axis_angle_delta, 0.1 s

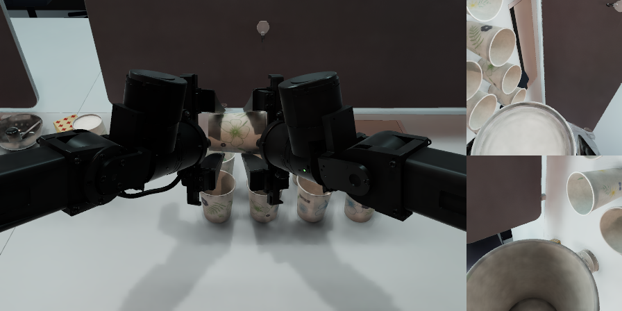R 424 -11 233, 80 42 -42, -47 1 -88, 67. L 423 31 234, 80 -43 -43, 47 -1 88, 64. Camera -34 11 583, 76 0 -65, 0 -100 0

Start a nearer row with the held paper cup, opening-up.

right position: 0.0 0.0 0.0; rotation: -0.31 0.12 0.94 0.1; gripper: 5.9
left position: -0.4 0.6 0.1; gripper: 8.2
